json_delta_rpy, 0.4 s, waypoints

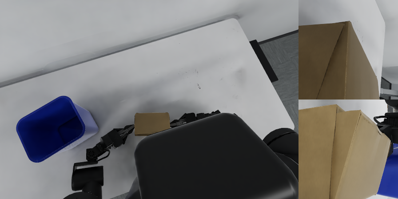R 165 -77 87, 12 93 -35, 99 -13 0, 0. L 208 120 92, 33 -88 -34, -94 -35 0, 0. Camera 154 46 859, 21 -6 -97, -28 -96 0

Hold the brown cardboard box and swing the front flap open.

{"right": {"position": {"x": 2.5, "y": 9.5, "z": 0.5}, "rotation": {"roll": 0.3, "pitch": 0.0, "yaw": -0.1}}, "left": {"position": {"x": -0.6, "y": -7.8, "z": -0.2}, "rotation": {"roll": 0.2, "pitch": -0.2, "yaw": -0.1}}}
